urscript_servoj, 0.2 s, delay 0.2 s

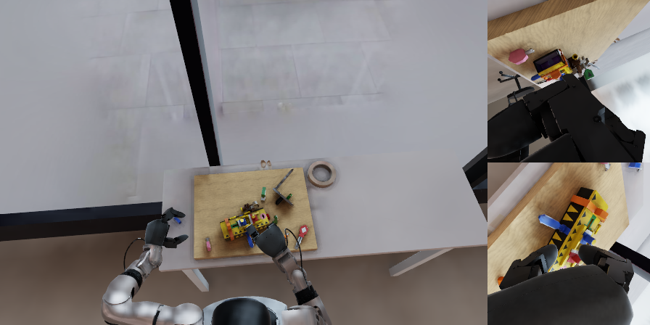R joints 0 -21 18 -17 -75 -11 -10, 283 -47 112, 50 39 -77, 44 66 61, 27, tips -12 59 127, -12 94 124, -47 34 57. L joints -48 86 -89 0 -41 -25 39, 309 189 153, 27 -88 -39, 91 9 41, 54, tips 30 45 122, 32 108 127, 51 33 44. Camera -41 -21 1173, 49 0 -87, -3 -100 -2
servoj([-0.0004, -0.3578, 0.3059, -0.2930, -1.3059, -0.1935, -0.1695]) # right
rq_move(183) # right
set_thumb([-0.012, 0.059, 0.127]) # right
set_index([-0.012, 0.094, 0.124]) # right
set_middle([-0.047, 0.034, 0.057]) # right
servoj([-0.8448, 1.4990, -1.5548, -0.0032, -0.7227, -0.4421, 0.6858]) # left
rq_move(111) # left
set_thumb([0.030, 0.045, 0.122]) # left
set_index([0.032, 0.108, 0.127]) # left
set_middle([0.051, 0.033, 0.044]) # left

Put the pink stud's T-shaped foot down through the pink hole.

servoj([-0.0548, -0.2915, 0.5283, -0.2535, -1.7140, -0.1387, -0.2561]) # right
rq_move(192) # right
rq_move(93) # left
set_index([0.032, 0.107, 0.127]) # left
